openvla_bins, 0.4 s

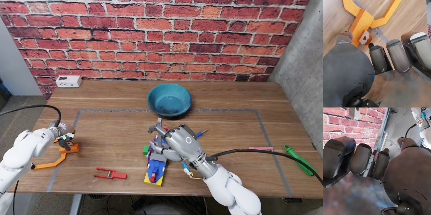R -35 100 670, -86 -9 50, 2 98 21, 26, tips -19 -138 247, -16 -172 247, -3 -137 150, 18 -140 143, 34 -151 127. L -438 170 937, -27 67 70, -16 -74 65, 45, tips -49 139 239, -48 192 239, -19 146 142, 0 150 131, 19 159 122. Camera 890, 0 -66 -75

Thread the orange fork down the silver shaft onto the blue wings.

126 128 127 128 127 128 76 128 128 128 128 128 128 128 128 128 128 128 128 128 128 128 123 131 131 128 128 128 130 128 128 128 128 128 128 128 128 128 128 128 128 128 128 128
